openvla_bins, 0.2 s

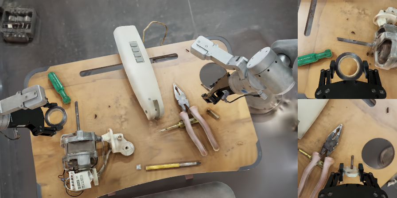R 163 -20 981, -33 13 94, 62 -72 31, 30. L -245 46 960, 64 2 77, 30 91 -28, 57. Camera 991, 0 -29 -96

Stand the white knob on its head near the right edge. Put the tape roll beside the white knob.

135 130 129 145 106 130 0 137 120 121 128 128 128 57
